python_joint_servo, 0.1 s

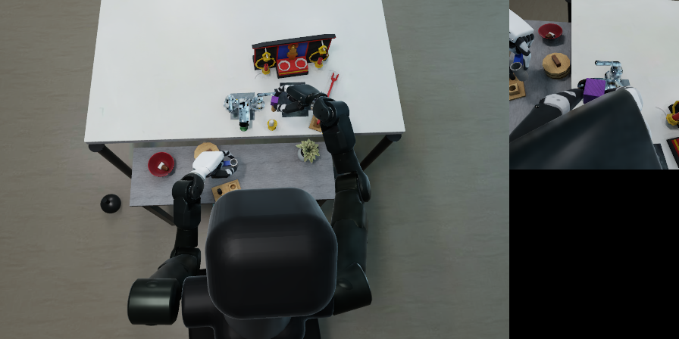R joints -55 -26 10 12 -30 16 60, 566 -111 206, 17 80 -58, 99 -12 12, 20, tips -32 64 206, -24 102 200, -28 70 135, -50 80 129, -71 91 124. L joints -19 -1 -3 -18 63 10 -62, 414 32 64, 21 -74 -64, 98 18 11, 25, tips 13 61 214, 7 107 209, 19 64 148, 41 72 143, 64 83 142. Camera 33 -11 1188, 30 -2 -95, -6 -100 0
right.servo_j([-0.968, -0.446, 0.168, 0.207, -0.517, 0.286, 1.039])
right.gripper.move(0.020)
right.move_thumb(-0.032, 0.064, 0.206)
right.move_index(-0.024, 0.102, 0.200)
right.move_middle(-0.028, 0.070, 0.135)
right.move_ring(-0.050, 0.080, 0.129)
right.move_little(-0.071, 0.091, 0.124)
left.servo_j([-0.327, -0.018, -0.050, -0.319, 1.100, 0.177, -1.086])
left.gripper.move(0.025)
left.move_thumb(0.013, 0.061, 0.214)
left.move_index(0.007, 0.107, 0.209)
left.move_middle(0.019, 0.064, 0.148)
left.move_ring(0.041, 0.072, 0.143)
left.move_little(0.064, 0.083, 0.142)

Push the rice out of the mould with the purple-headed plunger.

right.gripper.move(0.000)
left.servo_j([-0.242, 0.018, -0.029, -0.402, 1.055, 0.157, -1.102])
left.gripper.move(0.000)
left.move_thumb(0.012, 0.060, 0.214)
